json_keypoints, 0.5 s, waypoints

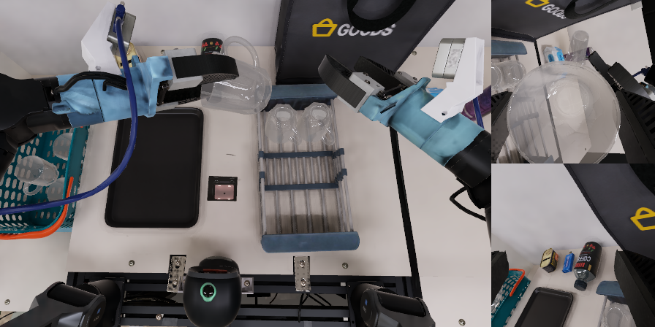R 364 -170 463, 77 60 -23, 39 -72 -57, 86. L 328 18 481, 38 -86 -35, -20 -45 87, 75. Camera 108 -28 832, 28 1 -96, 1 -100 -1
{"right": {"points": [271.6, -241.4, 491.5, 343.4, -131.7, 493.5, 384.4, -208.2, 433.4]}, "left": {"points": [282.7, 120.5, 522.9, 318.3, -3.5, 521.9, 337.6, 38.8, 439.6]}}

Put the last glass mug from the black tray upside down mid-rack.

{"right": {"points": [226.3, -205.6, 570.4, 291.7, -104.1, 625.4, 324.0, -131.1, 520.1]}, "left": {"points": [256.3, 114.9, 579.1, 308.6, 6.9, 605.9, 309.1, 7.1, 552.5]}}
